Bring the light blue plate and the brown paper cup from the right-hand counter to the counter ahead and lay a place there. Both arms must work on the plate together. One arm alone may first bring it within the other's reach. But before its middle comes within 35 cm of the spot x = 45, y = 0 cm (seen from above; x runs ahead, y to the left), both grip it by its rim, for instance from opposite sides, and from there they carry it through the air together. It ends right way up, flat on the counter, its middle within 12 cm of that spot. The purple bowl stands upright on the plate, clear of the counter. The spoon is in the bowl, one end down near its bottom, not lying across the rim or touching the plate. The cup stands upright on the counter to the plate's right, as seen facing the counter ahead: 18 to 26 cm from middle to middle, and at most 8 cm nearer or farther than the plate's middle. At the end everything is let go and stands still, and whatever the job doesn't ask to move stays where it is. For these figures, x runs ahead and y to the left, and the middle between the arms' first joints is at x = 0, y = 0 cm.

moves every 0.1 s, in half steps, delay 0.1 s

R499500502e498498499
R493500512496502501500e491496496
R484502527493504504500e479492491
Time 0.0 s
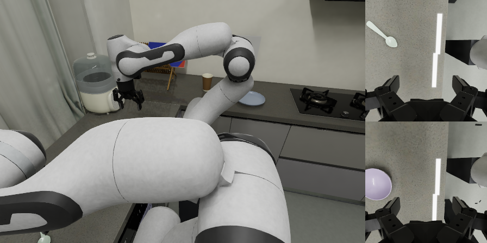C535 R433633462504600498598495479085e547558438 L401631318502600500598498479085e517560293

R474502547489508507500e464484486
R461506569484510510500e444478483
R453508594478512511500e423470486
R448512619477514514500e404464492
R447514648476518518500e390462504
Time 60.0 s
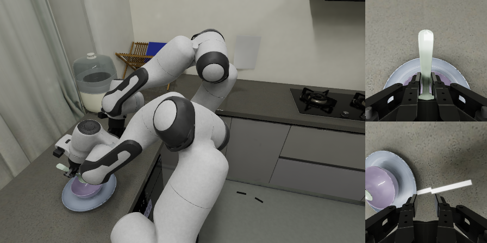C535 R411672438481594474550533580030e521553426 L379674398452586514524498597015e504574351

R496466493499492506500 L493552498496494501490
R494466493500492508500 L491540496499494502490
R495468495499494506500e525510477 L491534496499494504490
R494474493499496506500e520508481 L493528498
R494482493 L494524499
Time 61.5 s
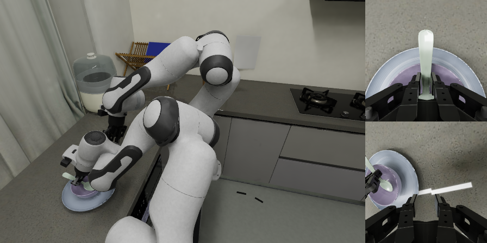C535 R411668437479594473547534582030e524554423 L379689399452587512521499598015e498578358

R495496497 L493502496
R498498499 L493502498
R498498499 L493502498
L493502498
R498498499 L493502496
R498500499 L493502496
R496500499 L493502496
L493502496
L493502496
L495502497
L495502497
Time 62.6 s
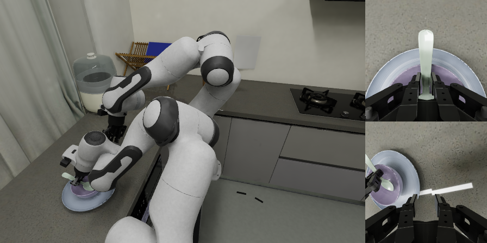C535 R411668437478594473547534582030e524554422 L379689399452587511521499598015e497578358

hold
hold
hold
hold
hold
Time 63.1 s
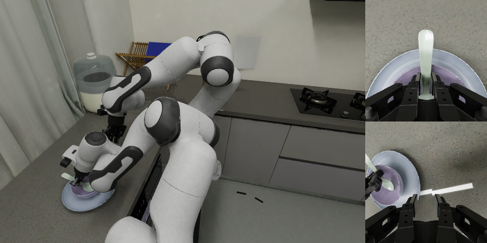C535 R411667437478594473547534582030e524554423 L378689398451586511521500598015e498579359

R492498508e491496504
R469486534499506502500e473492515
R435466581498514507500e448486531
R403448645497524513500e420478554
R382432726498532517500e395474585
R408454689499526513500e410478581
R413454753501532514500e401480608
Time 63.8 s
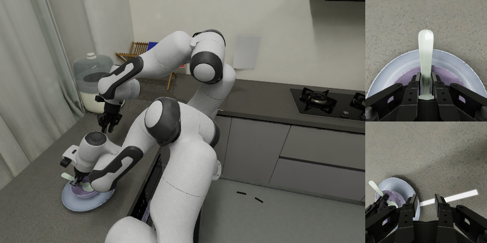C535 R399658457467591475554539575030e517552427 L378689398451586510521500598015e498579359

R435454830508542515500e400486639
R453466768509534510500e425492615
R494464851511544512500e428500645
R501486743508530508500e450504609
R557482838516542508500e457514638
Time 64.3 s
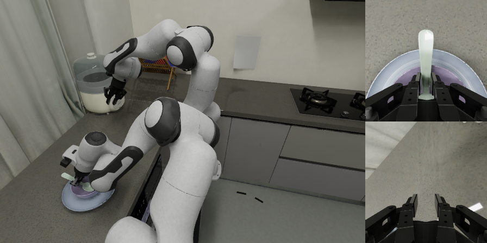C535 R392648511454588488567543560030e503550445 L378689398451586510521500598015e498579359

R547492746513530503500e469514604
R627492848521546501500e479526637
R598500752516534498500e484522605
R696504837523548494500e502536635
R647506742517534494500e504530604
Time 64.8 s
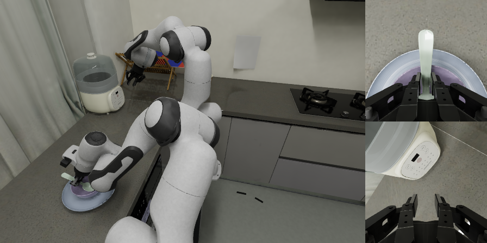C535 R412645566451586509580541544030e500553465 L378689398451586510521500598015e498579359

R750512804524546490500e525546632
R679512712519532491500e519536598
R785520752523544484500e541552618
R703516677517530486500e529542586
R802522697520540479500e551556601
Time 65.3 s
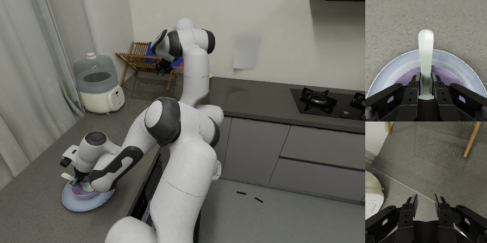C535 R458647612461587531591533524030e505559483 L378689398451586510521500598015e498579359

R712516638515528484500e534544574
R796522643517536477500e555556583
R703514601512524481500e537544561
R766518597512528474500e555554565
R789520581512530472500e561558564
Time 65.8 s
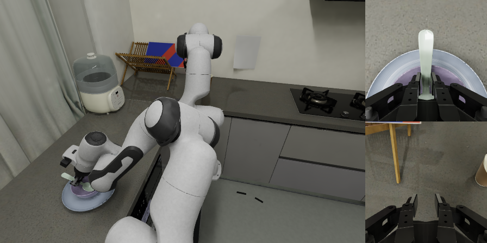C535 R511652635478587544597523504030e515566495 L378689398451586510521500598015e498579359

R719514563511522477500e545548549
R699514549509520479500e543546543
R629506541508512482500e527536535
R570498537507506486500e512526526
R528492532505502488500
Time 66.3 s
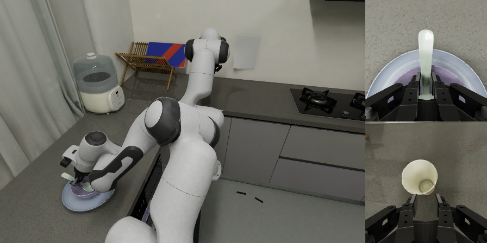C535 R552656641493587548599513490030e525572501 L378689398451586510521500598015e498579359

R503488528506500490500
R495488524504500491500
R497488521504500491500
R496490519504500491500
R498490519504500491500
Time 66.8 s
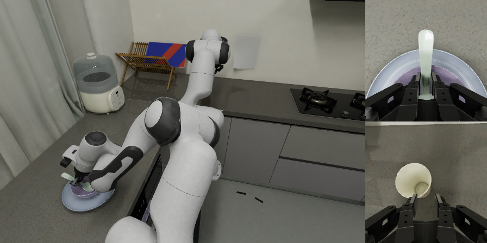C535 R554656642494587549599512490030e526574503 L378689398451586510521500598015e498579359

R498490519504500491500
R498490519504500491500
R498490519504500491500
R498490519504500493500
R500492516502502493500
R501496512
R504498507
R504500507
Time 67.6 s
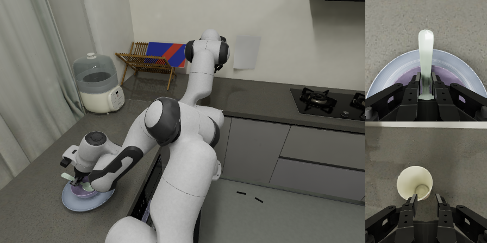C535 R554655643496587550599509492030e525574503 L378689398451586510521500598015e498579359

R503498505
R503498505
R503498505
R501498506
R501498506
R501498506
R501498506
R503498505
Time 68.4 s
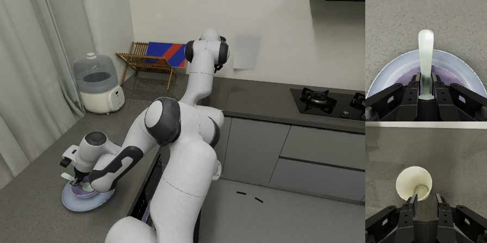C535 R554655644497587550599509491030e525574503 L378689398451586510521500598015e498579359

R503498503
R501498504
hold
hold
hold
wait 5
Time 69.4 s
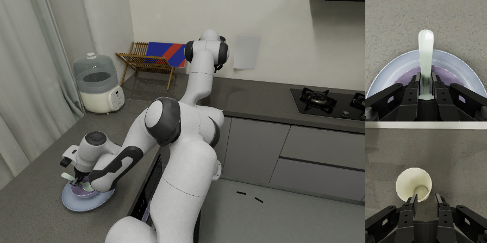C535 R554655644498586550599509490030e524575504 L378689398451586511521500598015e498579359

hold
hold
R501504504 L500500500500500498514
R504508507 L500500500500500498508
R506520517 L500500500500500498508
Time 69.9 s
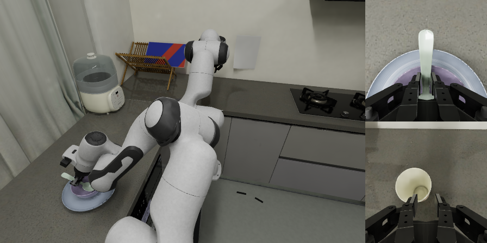C535 R554655644498586550599509489030e525575504 L378689398451586511521500598019e498579359

R508530527
R510540535 L504500499
R514546542 L506496501
R512546542 L514484499
R512544542 L519474495
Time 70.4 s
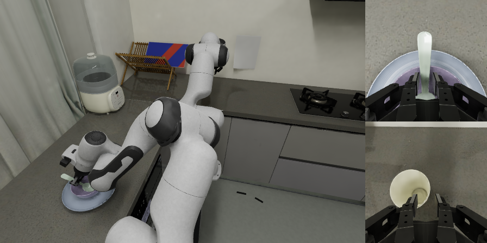C535 R555661648498587550599508489030e525580508 L378688399451586511521500598023e499579358

R507542539 L525458486
R506538535 L529448476
R504532532 L521438460
R501528529 L514432447
R501516522 L503434434497500497540
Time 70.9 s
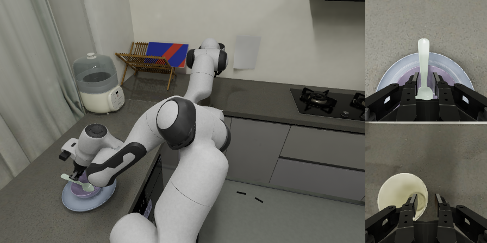C535 R556670654498587549599508490030e527587514 L381677398450586512521499598023e506576353

R500508516 L494438425497500497540
R501502512 L493450428497500497540
R502498508 L491456430495502495540
R501496506 L493464436495504495540
R501496506 L494468442495506495533
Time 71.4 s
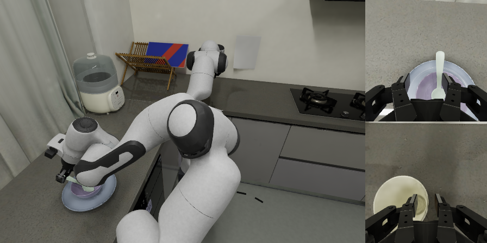C535 R556672656498587550599508490030e527590515 L378663387449585511519498598057e511572345

R501496504 L496476448495506495524
R501498504 L498486457493506496515
L499492463493506498506
L500496467493506498500
L501496469493506498500
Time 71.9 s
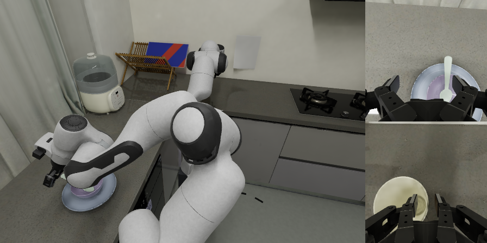C535 R556672656498587550599508490030e527591516 L376657380450585512519497598085e513570342

L501498471493506498500
L502498473493506498500
L502500473493504498500
L502502475491504496500
L503506477491504496500
